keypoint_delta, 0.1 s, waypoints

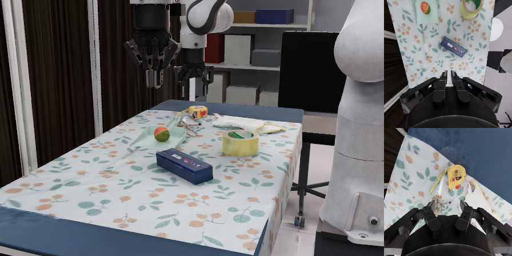R 7 301 1453, 1 100 -2, 98 -1 21, 68. L -83 159 923, 1 100 0, 93 -1 -37, 12. Camera 406, 0 28 96, 100 0 0

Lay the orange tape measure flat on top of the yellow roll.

R516510539495499496500500511 L501500500498500500498500500
